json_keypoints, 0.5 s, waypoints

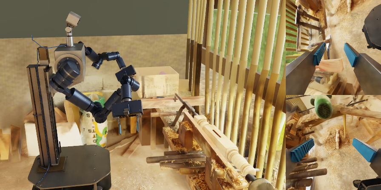R 397 -609 267, -2 -75 -66, -97 18 -17, 88. L 502 236 228, 32 -59 -74, -85 16 -50, 43. Base. Head 0 30. Camera 284 -1843 914, 14 93 -34, 99 -15 0
{"right": {"points": [399.7, -518.5, 345.8, 449.7, -618.2, 276.0, 345.3, -599.3, 257.4]}, "left": {"points": [463.5, 307.0, 316.4, 475.6, 240.8, 212.2, 529.0, 231.1, 243.4]}, "base": [0.0, 0.0, 0.000], "head": [0.000, 0.524]}

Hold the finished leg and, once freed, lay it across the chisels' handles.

{"right": {"points": [399.7, -518.4, 345.8, 448.9, -617.9, 275.9, 345.9, -599.2, 257.6]}, "left": {"points": [463.4, 306.8, 316.5, 475.9, 240.7, 212.4, 528.8, 231.2, 243.3]}, "base": [24.8, -5.5, 0.016]}
